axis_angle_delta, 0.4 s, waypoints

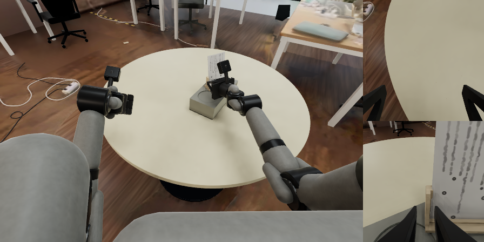R 724 -82 114, 86 44 -27, 46 -89 1, 21. L 568 287 136, 74 14 -65, 0 -98 -20, 89. Base. Camera 66 57 558, 69 -1 -72, -1 -100 1

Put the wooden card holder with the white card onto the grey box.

right position: -3.8 -1.9 1.7; rotation: -0.24 0.95 -0.19 0.7; gripper: 2.1
left position: 0.0 0.0 0.0; rotation: 0.43 -0.84 -0.32 0.1; gripper: 8.9
